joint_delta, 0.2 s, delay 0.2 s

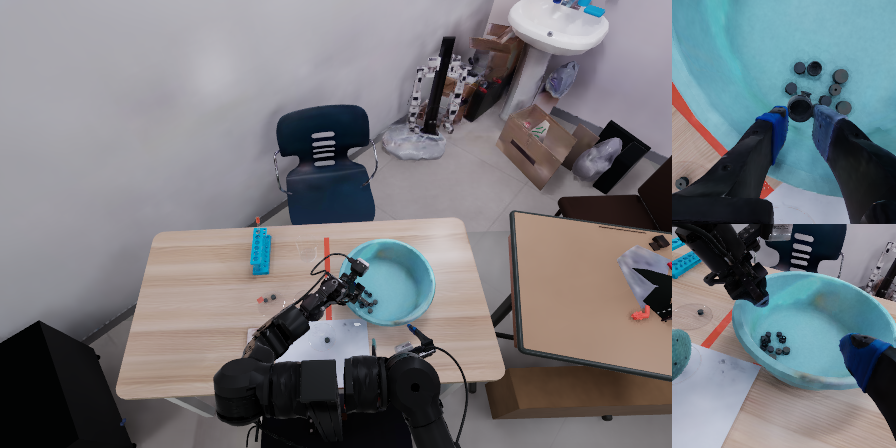R joints -64 20 11 118 5 9 28, 171 -172 225, 95 27 -18, 30 -95 12, 94. L joints -41 4 59 54 -34 5 50, 359 -96 109, 38 -38 -84, -68 -73 2, 15. Camera -147 -27 1238, 56 -1 -83, -5 -100 -2

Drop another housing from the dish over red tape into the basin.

L491541517380510452429515
